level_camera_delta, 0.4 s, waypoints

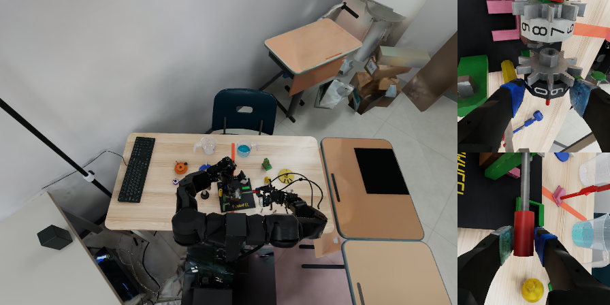R 168 1179 447, -74 53 42, -11 -71 70, 18. L 15 1156 429, 2 95 -31, 16 -31 -94, 42. Camera 1268, 2 87 50, 100 -2 0

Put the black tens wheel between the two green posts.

R499500500500501499482 L500507499499501499489
